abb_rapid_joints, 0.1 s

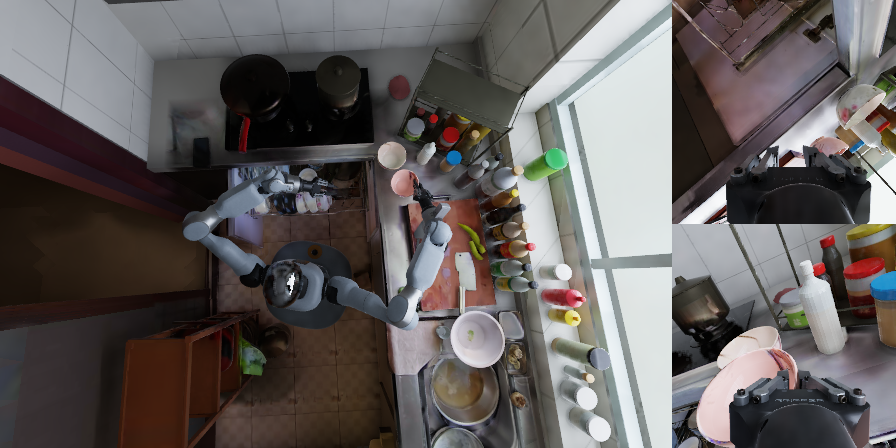R joints -58 -43 12 87 140 -30 -30, 561 -457 87, 84 34 -42, 19 -91 -37, 11. L joints 97 54 -89 -97 95 -6 -44, 442 -101 101, 20 -83 -52, 82 -14 55, 30. Camera 62 -198 1366, 18 5 -98, 20 -98 -1
T_ROB_R: MoveAbsJ [-58.0,-43.5,12.3,86.9,139.6,-29.6,-29.6], vmax, fine, tool0;
T_ROB_R: g_MoveTo 10.7;
T_ROB_L: MoveAbsJ [96.7,53.6,-88.8,-96.9,95.2,-6.4,-43.7], vmax, fine, tool0;
T_ROB_L: g_MoveTo 30.3;

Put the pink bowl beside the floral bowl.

T_ROB_R: MoveAbsJ [-58.0,-43.1,12.1,87.3,139.6,-29.0,-29.6], vmax, fine, tool0;
T_ROB_R: g_MoveTo 0.0;
T_ROB_L: MoveAbsJ [96.6,53.7,-88.8,-97.0,95.3,-6.5,-43.6], vmax, fine, tool0;
T_ROB_L: g_MoveTo 30.9;
